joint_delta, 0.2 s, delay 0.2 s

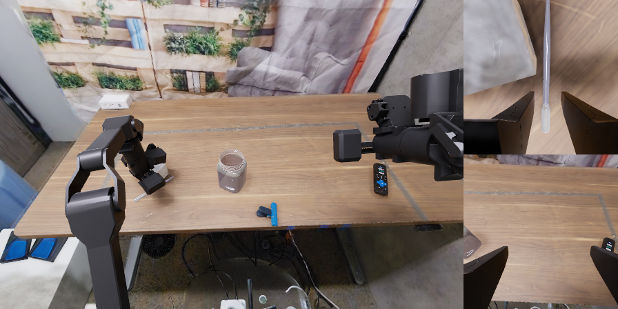R joints 1 70 73 -44 0 0, 351 -242 289, 76 1 -65, 2 -100 1, 86. L joints 10 137 119 -73 0 60, 452 328 36, -3 -2 -100, -77 -64 3, 26. Camera 5 58 626, 70 -2 -72, -5 -100 -2

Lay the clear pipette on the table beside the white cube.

L501423504416500500560
